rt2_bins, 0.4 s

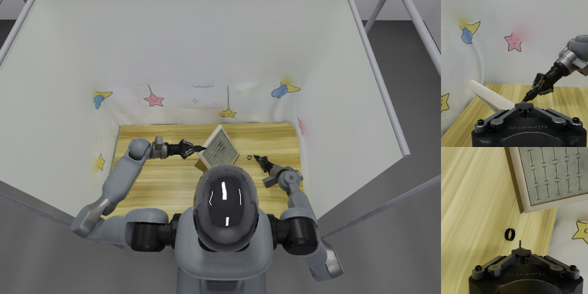R 477 -172 41, 71 42 -57, 48 30 82, 1. L 436 85 212, 20 -93 -30, -98 -20 -2, 0. Camera -153 9 1331, 47 0 -88, 0 -100 0

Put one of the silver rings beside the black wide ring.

0 129 121 116 129 129 125 219 128 128 128 128 128 128 255
